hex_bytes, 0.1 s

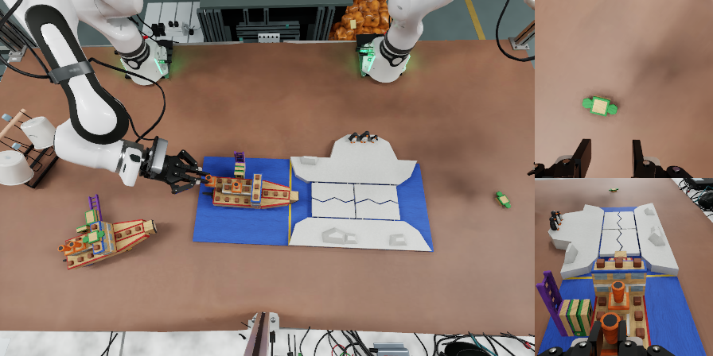R -199 721 255, 82 57 -5, -6 0 -100, 17. L 824 763 264, 0 100 1, -57 0 82, 40. Camera 936, -2 94 33, 100 2 0

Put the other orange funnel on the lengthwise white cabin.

7FB8027FF800800800FFF8008008008008008008AD
